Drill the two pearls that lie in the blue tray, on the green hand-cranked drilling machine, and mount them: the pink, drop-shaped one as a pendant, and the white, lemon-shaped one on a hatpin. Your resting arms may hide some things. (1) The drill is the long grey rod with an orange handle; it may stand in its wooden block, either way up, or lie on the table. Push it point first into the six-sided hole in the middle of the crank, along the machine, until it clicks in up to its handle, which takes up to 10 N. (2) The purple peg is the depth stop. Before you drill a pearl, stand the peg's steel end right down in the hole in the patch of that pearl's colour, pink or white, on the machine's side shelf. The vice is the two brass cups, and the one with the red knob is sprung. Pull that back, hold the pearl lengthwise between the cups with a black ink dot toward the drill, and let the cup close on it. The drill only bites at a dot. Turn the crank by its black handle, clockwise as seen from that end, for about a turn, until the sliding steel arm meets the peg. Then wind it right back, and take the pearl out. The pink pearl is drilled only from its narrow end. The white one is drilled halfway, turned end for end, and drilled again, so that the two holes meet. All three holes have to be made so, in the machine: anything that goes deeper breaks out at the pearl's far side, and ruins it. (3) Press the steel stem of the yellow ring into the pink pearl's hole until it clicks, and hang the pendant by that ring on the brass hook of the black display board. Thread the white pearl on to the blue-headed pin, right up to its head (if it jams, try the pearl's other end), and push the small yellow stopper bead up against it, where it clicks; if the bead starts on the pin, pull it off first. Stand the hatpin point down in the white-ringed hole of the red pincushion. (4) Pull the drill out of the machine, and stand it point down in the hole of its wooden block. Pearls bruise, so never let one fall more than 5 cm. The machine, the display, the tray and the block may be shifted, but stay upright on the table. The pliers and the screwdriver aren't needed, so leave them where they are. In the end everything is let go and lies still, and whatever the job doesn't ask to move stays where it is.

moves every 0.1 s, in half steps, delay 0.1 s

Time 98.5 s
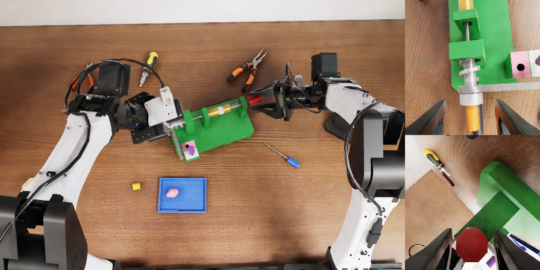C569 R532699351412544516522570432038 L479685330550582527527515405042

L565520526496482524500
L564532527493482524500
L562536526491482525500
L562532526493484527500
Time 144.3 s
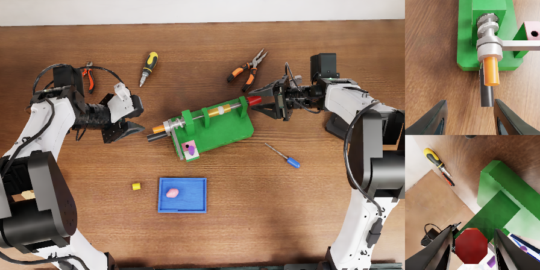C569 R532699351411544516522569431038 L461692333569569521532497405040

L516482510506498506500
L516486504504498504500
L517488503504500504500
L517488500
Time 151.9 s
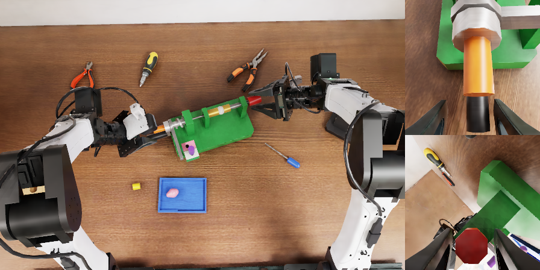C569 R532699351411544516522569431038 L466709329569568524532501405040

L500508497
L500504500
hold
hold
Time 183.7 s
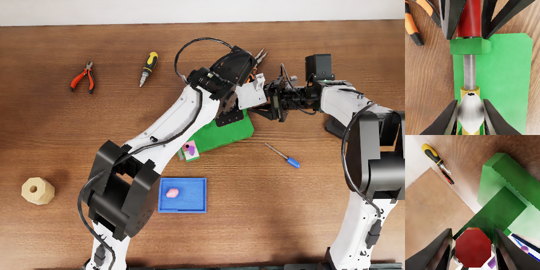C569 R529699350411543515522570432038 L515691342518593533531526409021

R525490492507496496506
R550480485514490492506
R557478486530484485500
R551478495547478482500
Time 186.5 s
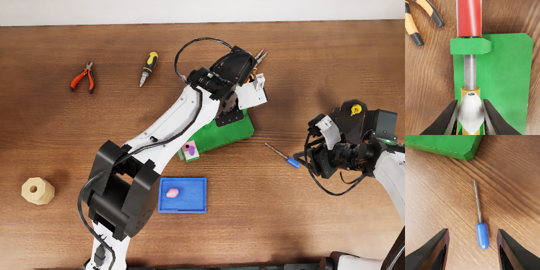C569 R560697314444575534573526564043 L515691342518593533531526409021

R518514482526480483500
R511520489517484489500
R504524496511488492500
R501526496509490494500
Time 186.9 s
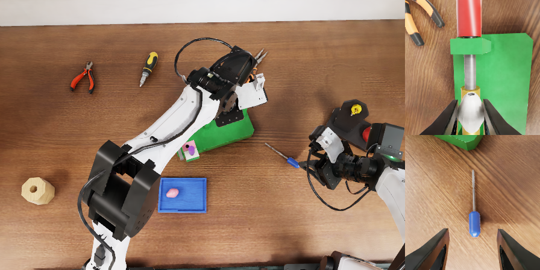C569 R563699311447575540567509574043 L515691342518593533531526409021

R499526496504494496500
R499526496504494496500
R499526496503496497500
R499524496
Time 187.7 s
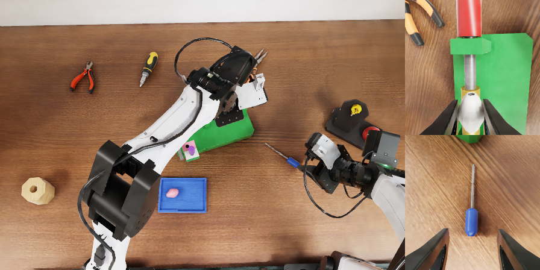C569 R563702310448574543563499578043 L515691342518593533531526409021

R499514499
R499514496
R499510499
R499504499
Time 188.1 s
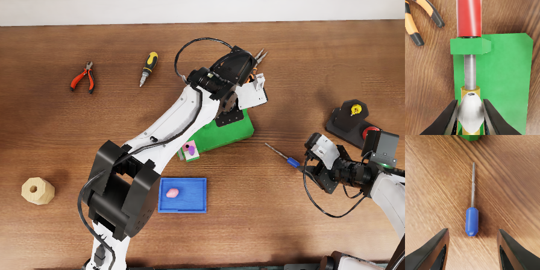C569 R563704310448575542563501578043 L515691342518593533531526409021

hold
hold
hold
R494518503507502507500
R490532507513502516500
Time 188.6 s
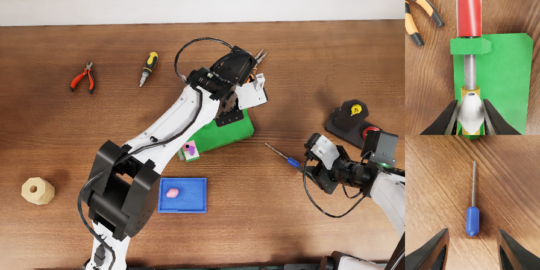C569 R563704311448574543563500578043 L515691342518593533531526409021

R484538499510502521500
R482526493504502521500
R480514497503500517500
R483510503501500513500
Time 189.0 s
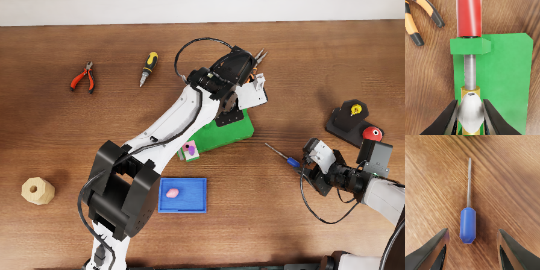C569 R562711312445569548564498577043 L515691342518593533531526409021

R484510501499500510500
R487508499497500508500
R486508500499498507500
R484510501499498507500
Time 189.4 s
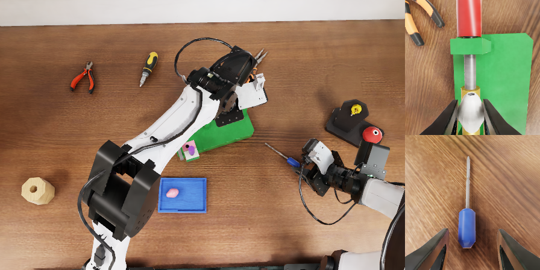C569 R562713312444567549566499576043 L515691342518593533531526409021

R483508500499498507500
R484506499497498506500
R484504499
R486502500
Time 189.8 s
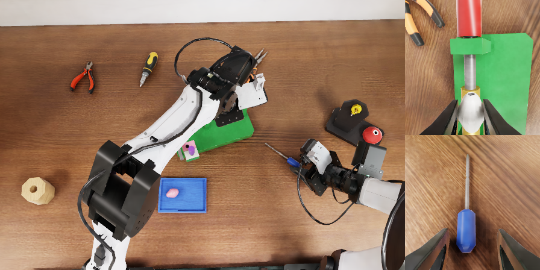C569 R561715313444567549566500575043 L515691342518593533531526409021

R489500500
R490498499
R490498499
R490498499
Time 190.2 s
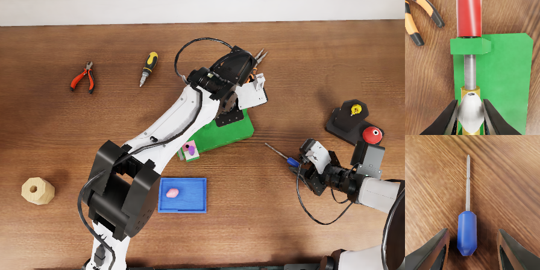C569 R561715313444567549566500575043 L515691342518593533531526409021

R490498499
R493498499
R494498500
R496498499
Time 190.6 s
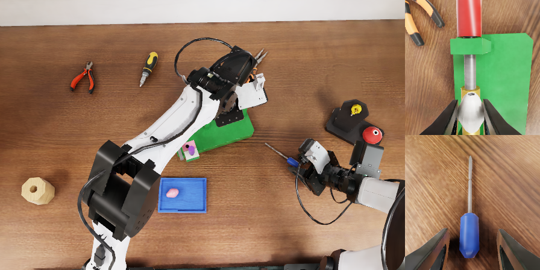C569 R560715313443567548565501576043 L515691342518593533531526409021

hold
hold
hold
R500500500501500501462
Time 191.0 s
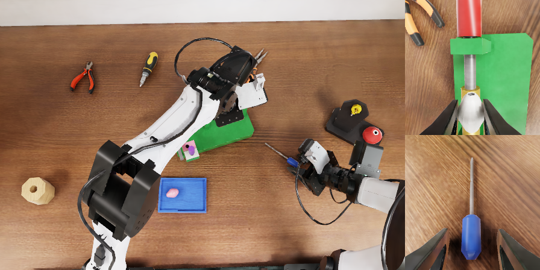C569 R560715313442566548565501576043 L515691342518593533531526409021

R500500500500500500462
R500500500500500500485
R501500501500500500492
R501500501500500500492
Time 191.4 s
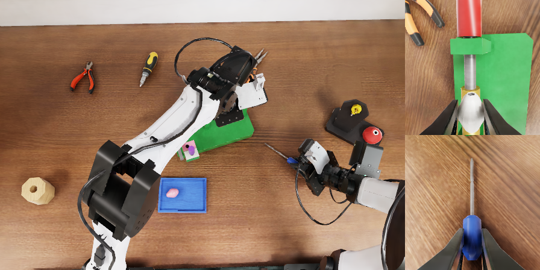C569 R560715313442566548565501576015 L515691342518593533531526409021

R501500501500500500492
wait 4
L480478491513504504490
L459458481524510510490
L435440474534514514490
L427424480544516513490
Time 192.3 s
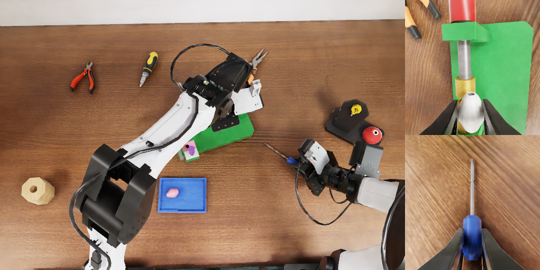C569 R560715313442566548565502576015 L512692340517591537529531409021

L441440488534512511490
L435456486531512517490
L425466487532512519490
L432472486525510517490
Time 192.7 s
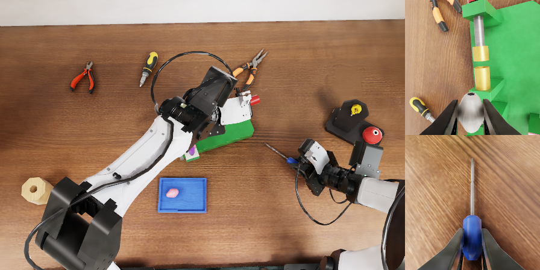C569 R560715313442566548565502576015 L504683336517583553521549416021

L429458488530510516490
L427456488535512516490
L435466486527510516490
L434464484530510518490
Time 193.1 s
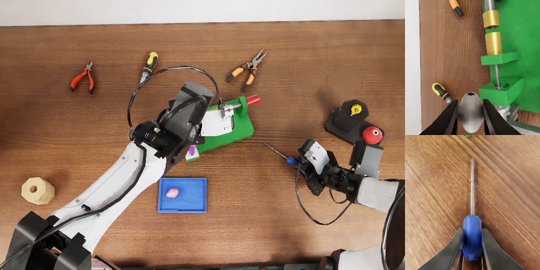C569 R560715313442566548565502576015 L493678334516574565513564424021

L431462484532512519490
L438472486525510517490
L436466484528510517490
L432466483532512519490
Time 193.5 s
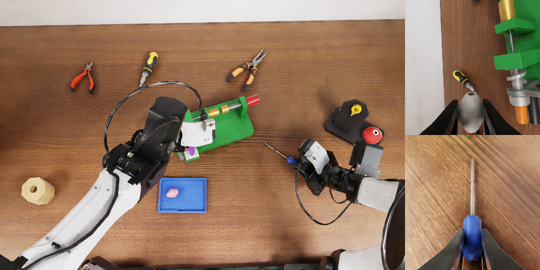C569 R560715313442566548565502576015 L484673331515564576506576435021

L442476481524510516490
L442470481525514517490
L448472481527516516490
L452476480524514516490
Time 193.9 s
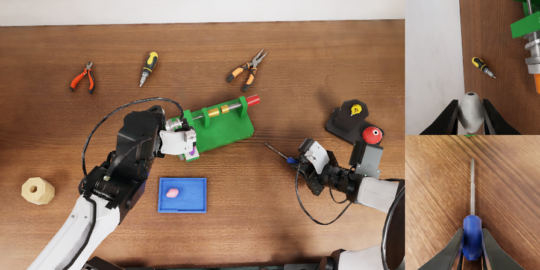C569 R560715313442566548565502576015 L473668329513551585499586448021

L465478481521516516490
L470484484518516513490
L472486486514514511490
L480486489513514510490
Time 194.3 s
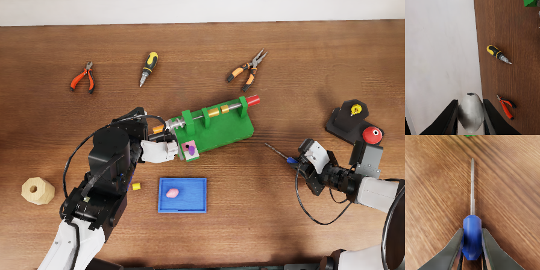C569 R560715313442566548565502576015 L465664326514541590491591460021

L487488490513512507490
L490492490510510507490
L494496491504508504490
L501494493507508504490
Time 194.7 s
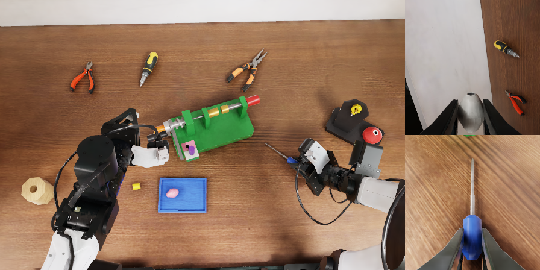C569 R560715313442566548565502576015 L462662325516536592486593466021

L507492490513508504490
L509492486514510506490
L509494486511508506490
L509496492507506504490
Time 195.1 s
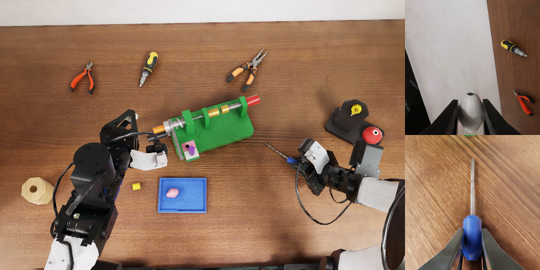C569 R560715313442566548565502576015 L462660323518530594484595472021

L507500496503504503490
L506502497
L506500497
L506500497
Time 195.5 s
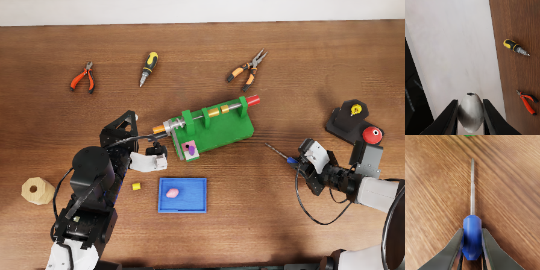C569 R560715313442566548565502576015 L462660323518529594482595474021

L504500499
L504500499
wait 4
R484462501499492501490
R469424503497486506490
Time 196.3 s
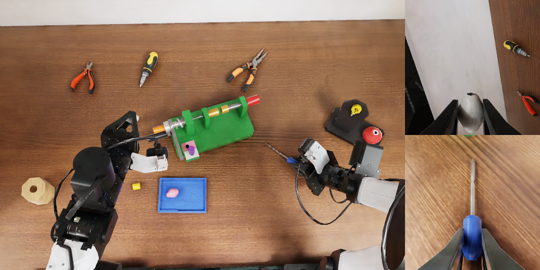C569 R559715312441566547565503576015 L462660322519529594482595475021

R436402515504476510490
R411396529511468514490
R390406522503464520490
R383410515498464524490
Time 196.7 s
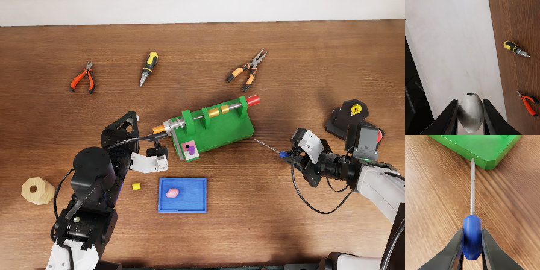C569 R550703314435567536554507584015 L463660322519529594482595475021

R381408517498466527490
R381410514494466528490
R381416508489466528490
R381420508487464530490
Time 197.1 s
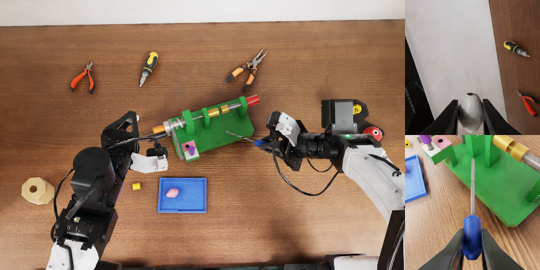C569 R532689318424561522536512593015 L463660322519529594482595475021

R380418507489464528490
R381418505489464528490
R381416502486464528490
R383418504486464528490
